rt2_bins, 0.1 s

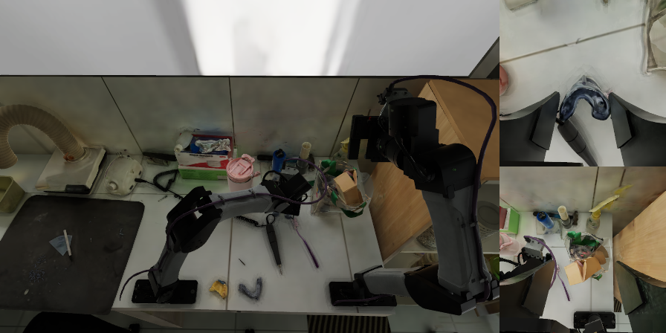R 276 -254 424, 83 -1 -55, 0 -100 1, 87. L 285 -75 63, 54 -19 -82, -25 -97 6, 69. Camera -159 34 956, 57 1 -82, 1 -100 -1

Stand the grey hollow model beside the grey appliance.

0 128 128 128 128 128 128 0 104 129 130 133 127 109 96
